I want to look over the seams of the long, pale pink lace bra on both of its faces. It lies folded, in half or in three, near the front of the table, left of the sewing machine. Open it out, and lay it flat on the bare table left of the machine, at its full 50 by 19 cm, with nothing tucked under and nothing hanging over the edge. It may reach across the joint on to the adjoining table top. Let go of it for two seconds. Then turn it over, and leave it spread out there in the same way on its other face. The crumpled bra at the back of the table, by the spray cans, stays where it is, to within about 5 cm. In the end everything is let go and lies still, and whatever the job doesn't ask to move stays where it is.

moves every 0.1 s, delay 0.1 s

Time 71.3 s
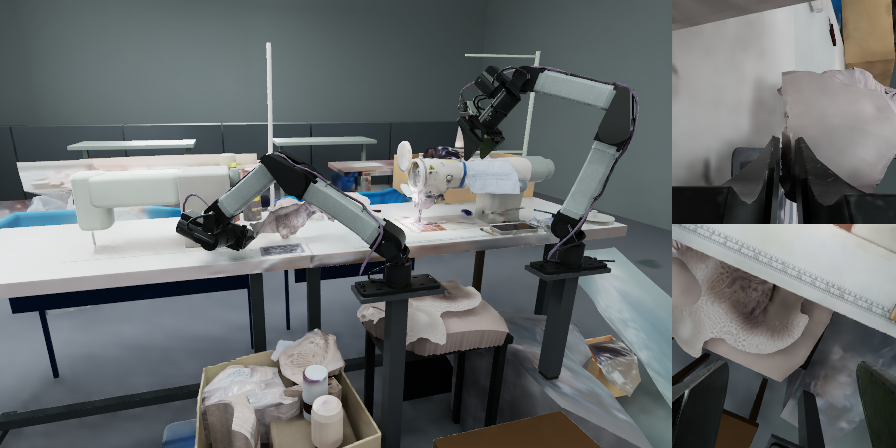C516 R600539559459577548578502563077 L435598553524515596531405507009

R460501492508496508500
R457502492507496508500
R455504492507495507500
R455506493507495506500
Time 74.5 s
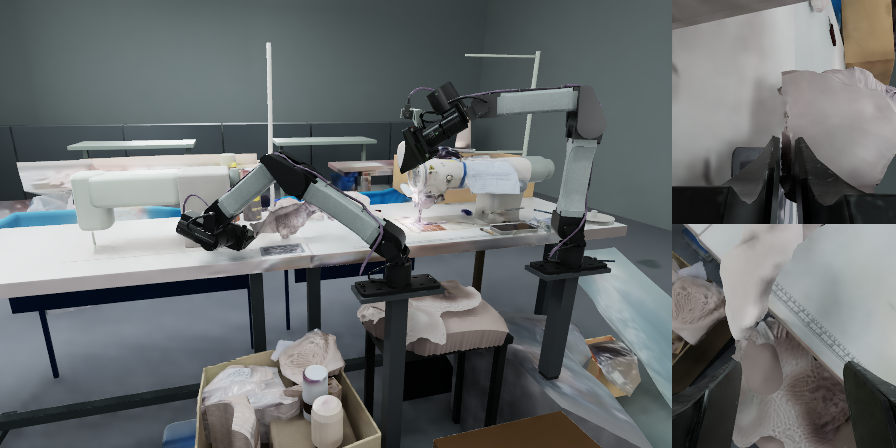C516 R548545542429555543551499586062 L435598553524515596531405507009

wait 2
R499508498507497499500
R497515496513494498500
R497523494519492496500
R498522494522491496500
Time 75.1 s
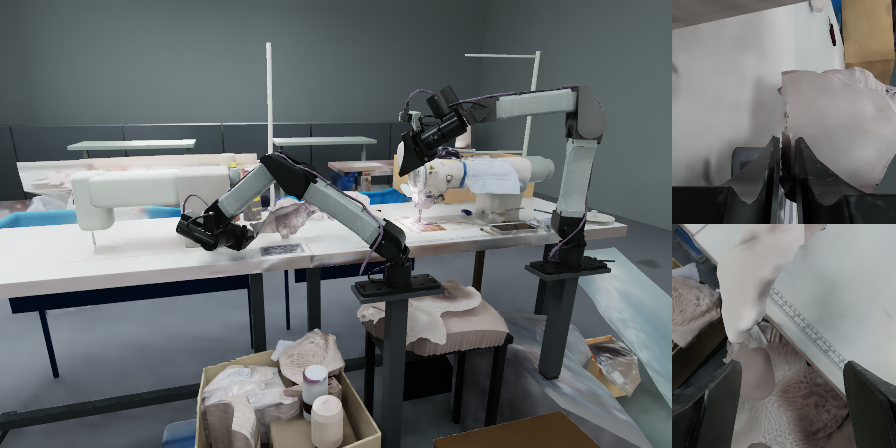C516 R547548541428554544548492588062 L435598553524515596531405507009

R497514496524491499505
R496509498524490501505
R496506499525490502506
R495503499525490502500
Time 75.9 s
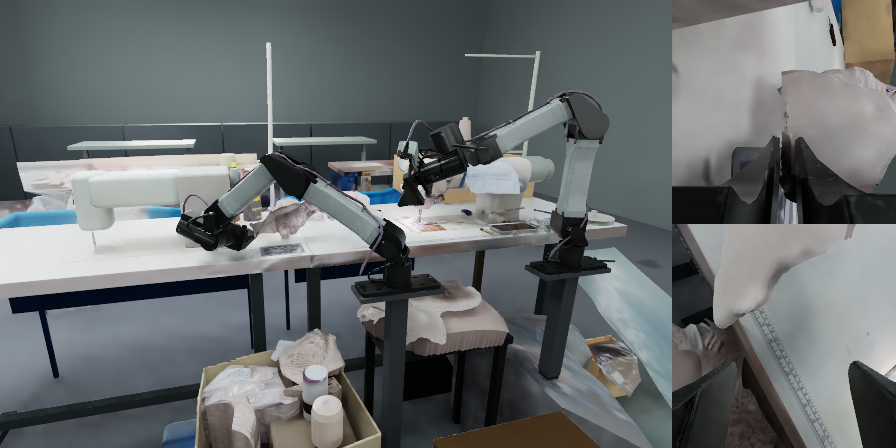C516 R544564537422539548525450583068 L435598553524515596531405507009

R494514496525490499506
R493516496524490499506
R495508497517493500500
R496506498516493501500
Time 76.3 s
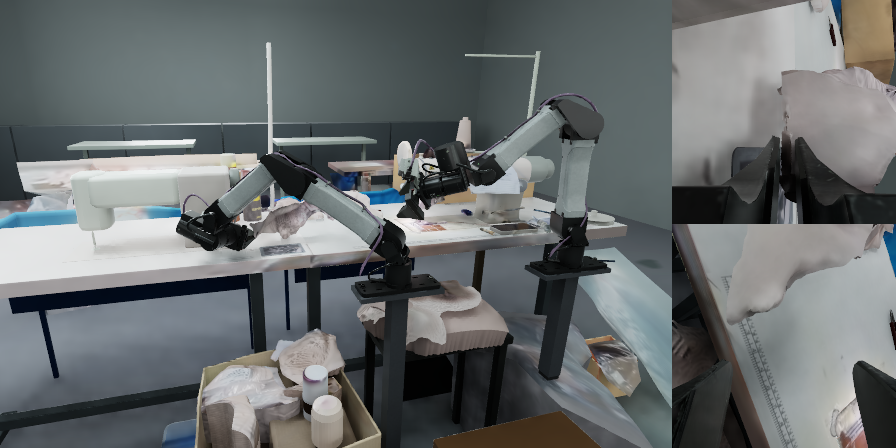C516 R543571535418531547515431571073 L435598553524515596531405507009

R496504497515494502500
R498509496515493500500
R499510496511495499500
R500506497509495500505
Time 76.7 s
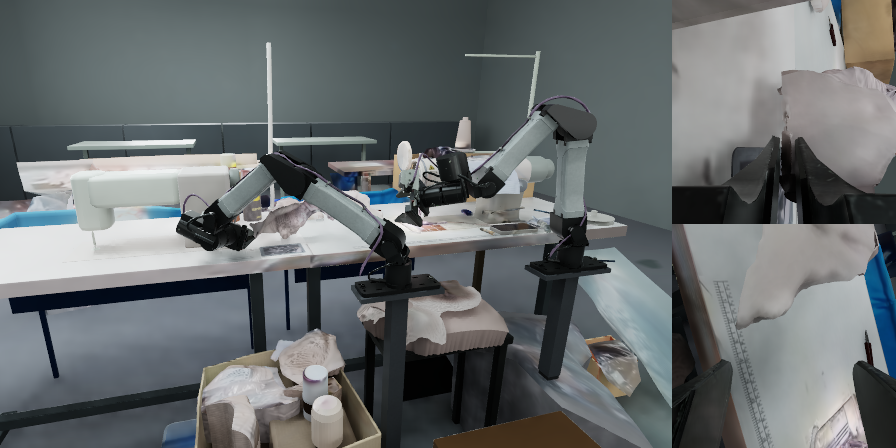C516 R541573535415525546510422561073 L435598553524515596531405507009

R499505496509495500505
R500509495509495499500
R500513494509494498500
R500513494509494498500
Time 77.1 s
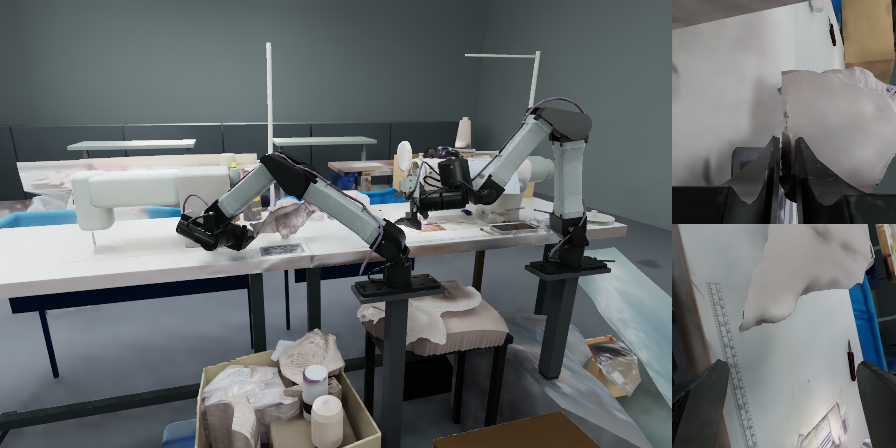C516 R541574534414521546509416554078 L435598553524515596531405507009

R500509494507495499500
R500505494504496500500
R500503494502496500500
R501504496500497500500
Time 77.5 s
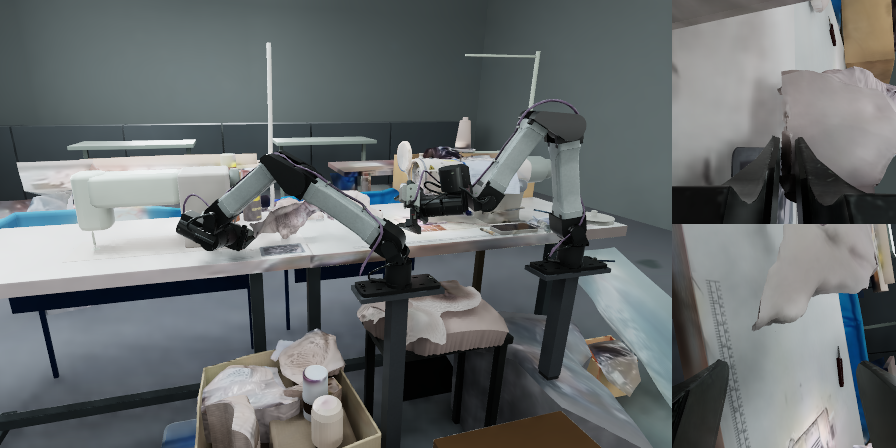C516 R540576534413518545507413548078 L435598553524515596531405507009

R502506496500497499500
R502507496500497499500
R502507496499497499500
R500504496
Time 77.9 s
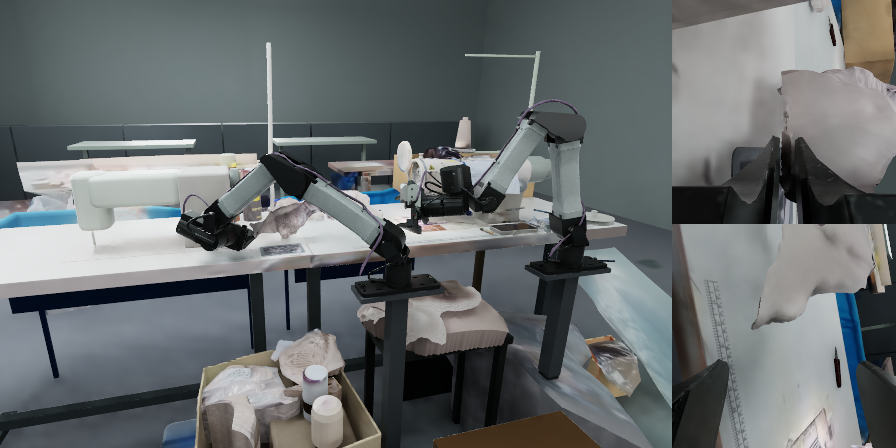C516 R541576534412518545507412548078 L435598553524515596531405507009

R500502497
R499501498
hold
hold
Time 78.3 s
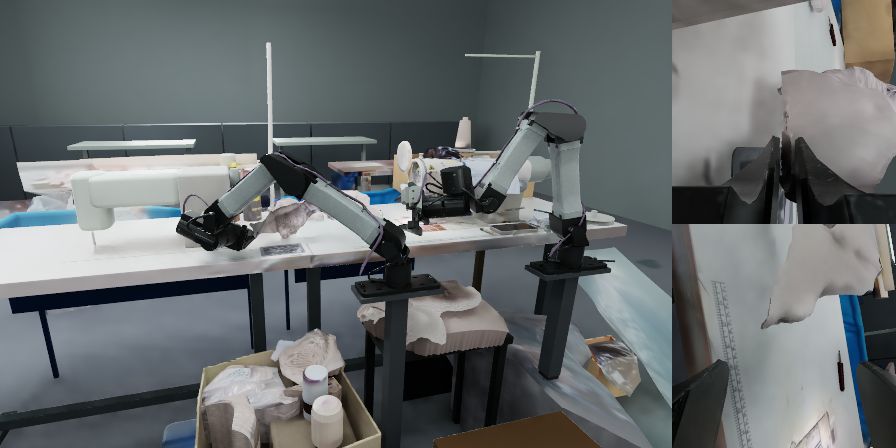C516 R541577533412518543505413548078 L435598553524515596531405507009

hold
hold
R491502505500501500496
R481504509
R481501509
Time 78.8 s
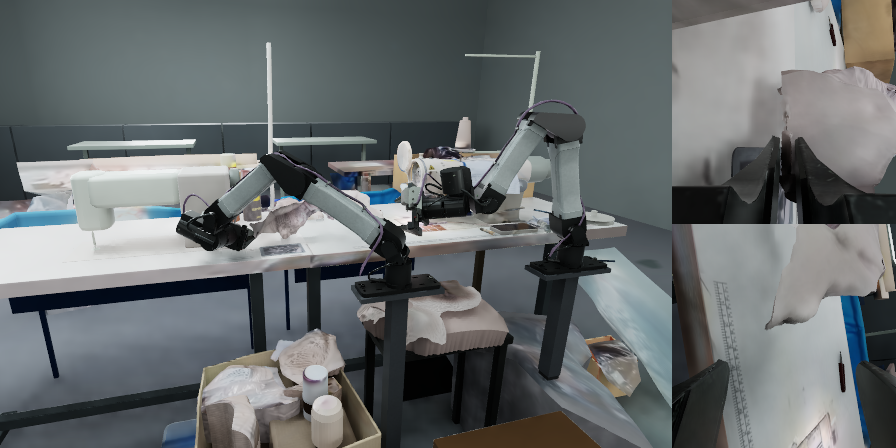C516 R540578533412519543504413548076 L435598553524515596531405507009

R478494512500501502495
R479490514500501503495
R478492516
R484495513
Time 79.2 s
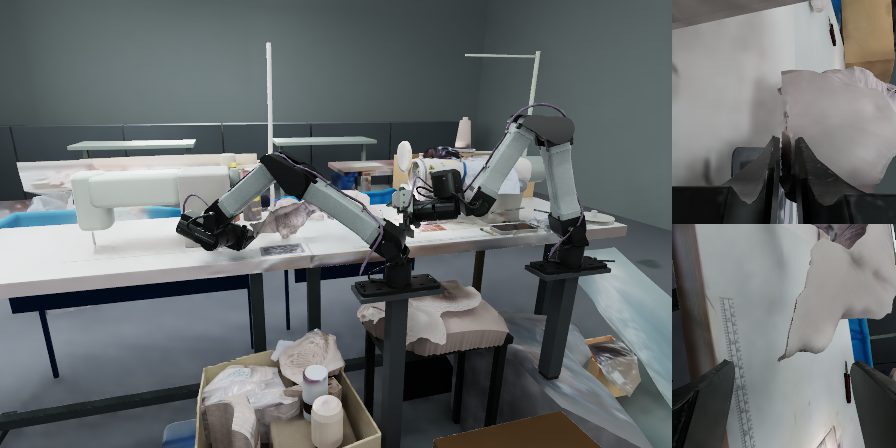C516 R534580534411519542504413549070 L435598553524515596531405507009

R487496511501501500495
R487496511501501500495
R487496512
R488497513
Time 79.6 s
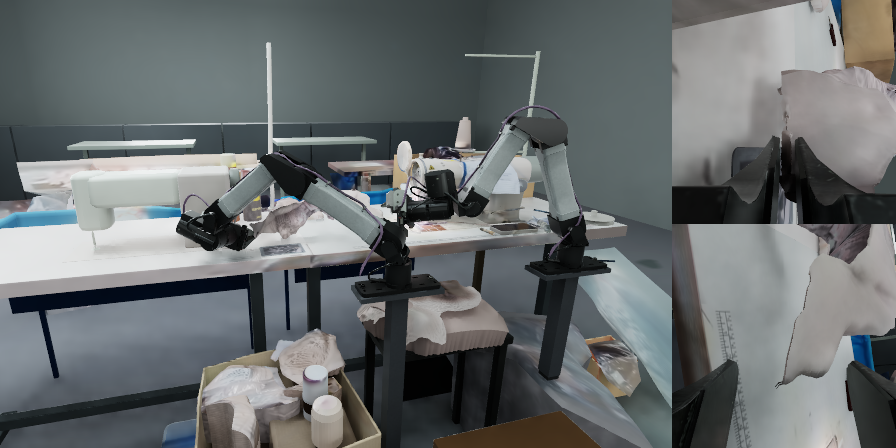C516 R531580535411519541505413549066 L435598553524515596531405507009

R489497512
R488497512
R489497511
R492498510501501499460
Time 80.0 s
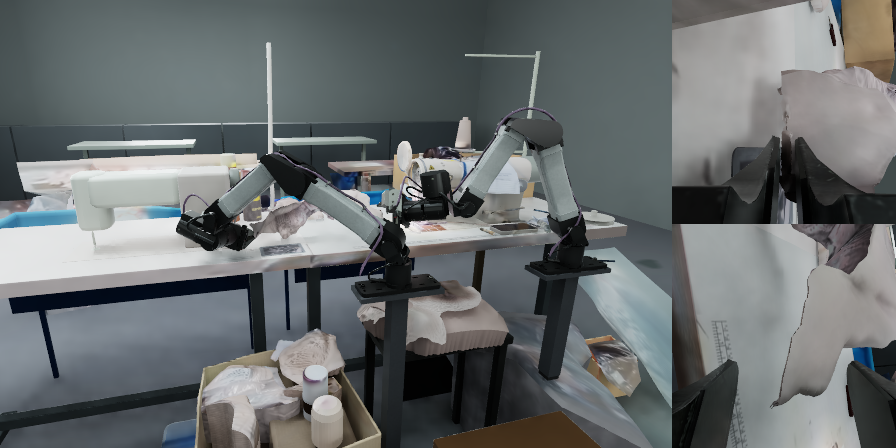C516 R528580537411518541505413549066 L435598553524515596531405507009

R495498510501501498460
R497498509501502498460
R497498509501502498473
R497498509501502498479
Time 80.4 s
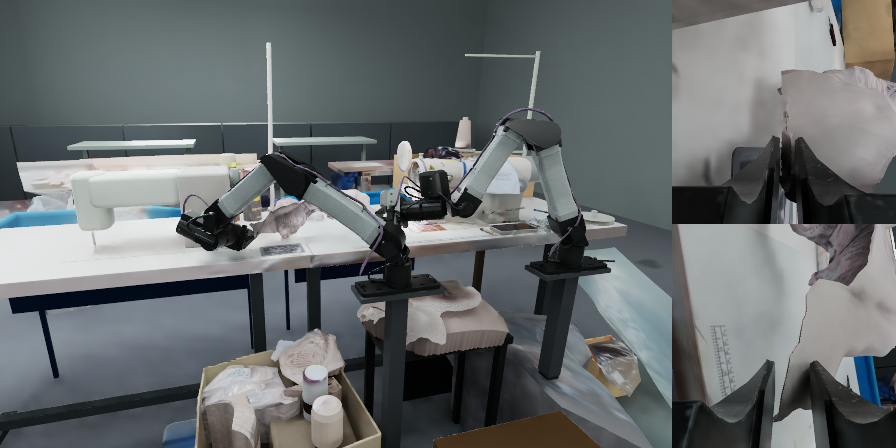C516 R527580537411518541506413549017 L435598553524515596531405507009

R498499509501502498487
R499502508500502497488
R500505505500501497488
R501506501500500497488
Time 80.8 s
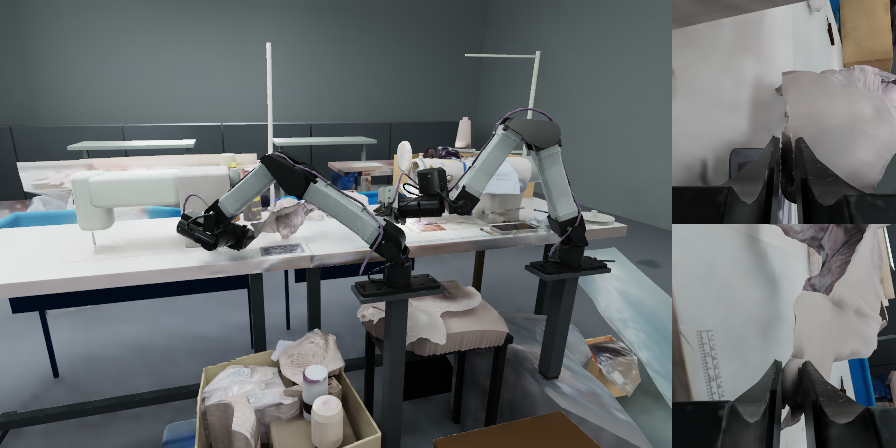C516 R526578539411516542507413549012 L436598553524515596531405507009

R501506500
R501506500
R501505500
R501504500
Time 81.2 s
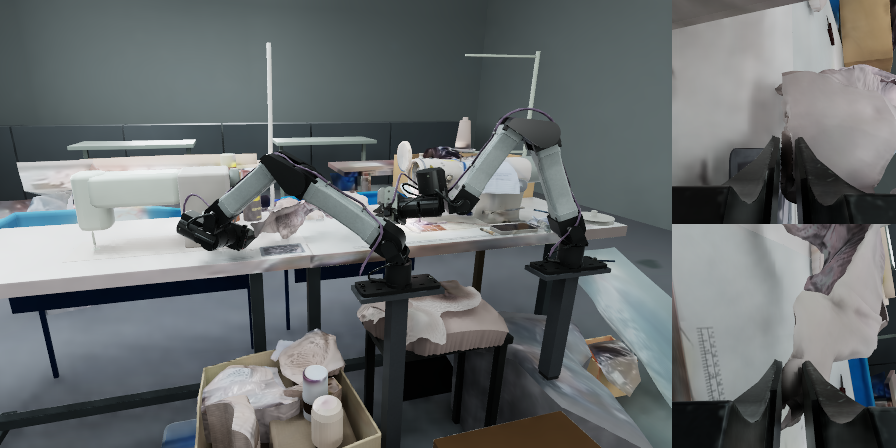C516 R526579539411518542506413548012 L436598553524515596531405507009

R501503500
R501503500
R501503500
R501503500
R501502500
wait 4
R504502509503496498490 L499497500501500500492
R507503519505492496490 L499494500
R510503527508488494490 L499491499502500501492
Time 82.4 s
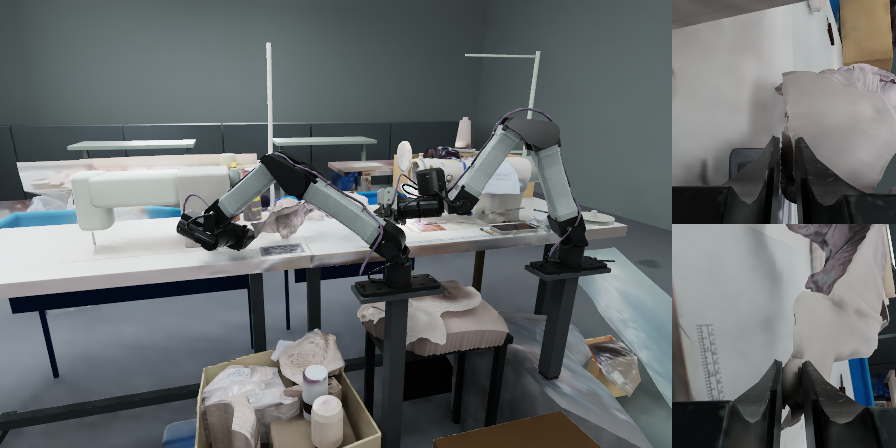C516 R527580541411519542504412547012 L436598553524514596531405507009

R509500526509485495490 L499489499
R507493520510482496490 L499486500503500502492
R503488513511479497491 L500483500503500502492
R502484511511477497491 L500480500504500501492
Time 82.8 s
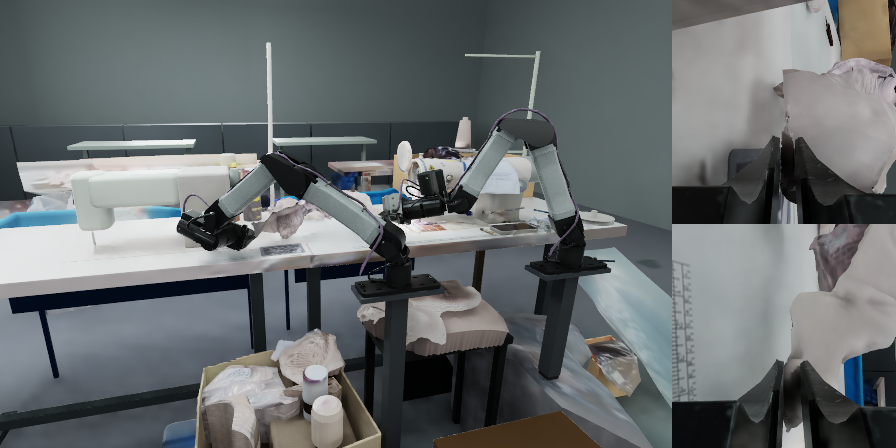C516 R532585555411525538493410542010 L436597553524514596531405506009

R501482510512477498491 L500479500504500501492
R503483508512476498491 L500479500505500501492
R505485506512475498491 L500478500505501502492
R506487505513475499491 L499477500506501502492
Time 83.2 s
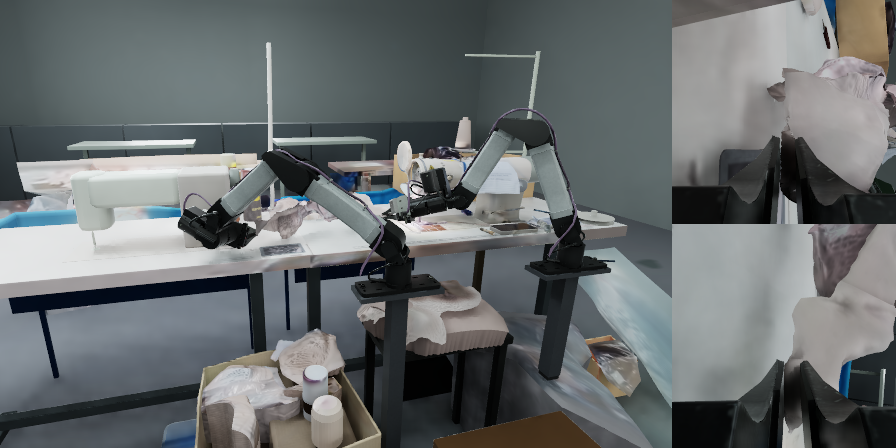C516 R537588566409530528480408534010 L436596553523514596531405506009

R507488505513476499491 L500476500506502502492
R502485497511481501491 L501477500506502502492
R501487498510482500491 L501476500506502502492
R501488500510484500491 L501476500506502502492
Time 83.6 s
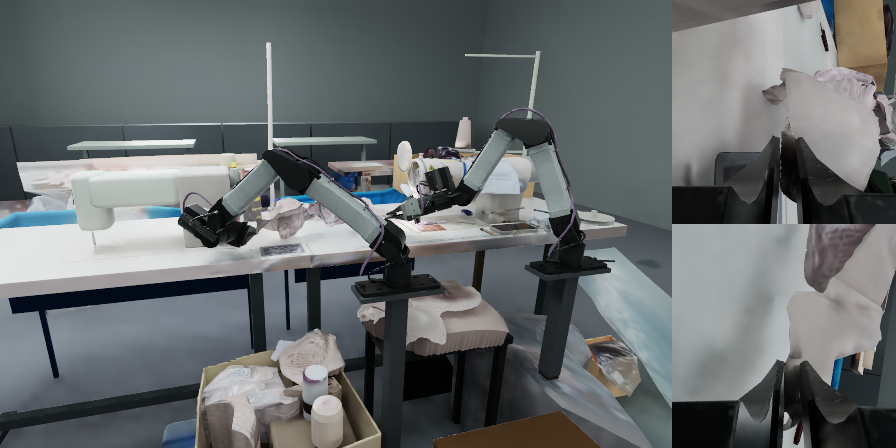C516 R541590571407533515471407524009 L435595553522513597531405506009

R502488505510485501491 L501476499506502502492
R498485503509488502491 L502477499506503502492
R495484502508489503491 L502478499506503502492
R495486503508491503491 L502477499506503502492
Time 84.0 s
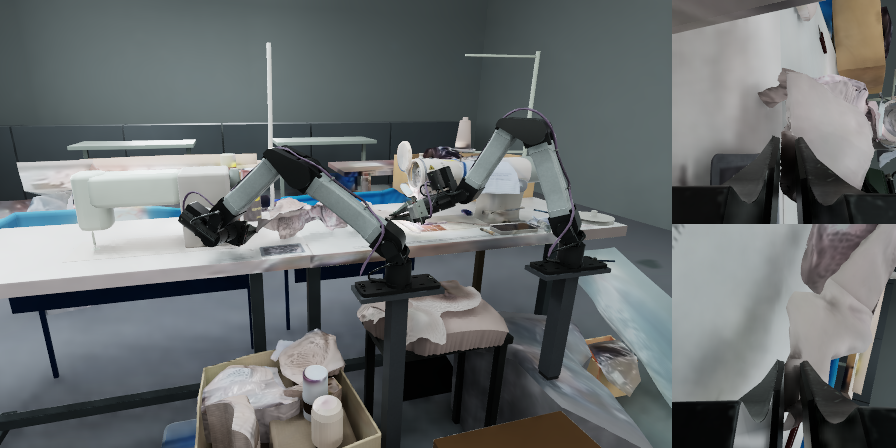C516 R544591573407536507466408517009 L435594553522513597531405505009

R496487505508492502491 L502477499507503502492
R497488506507492502491 L502476499507503502492
R497488505507492502491 L502476499507503503492
R497489506507493502491 L501475499506503503492
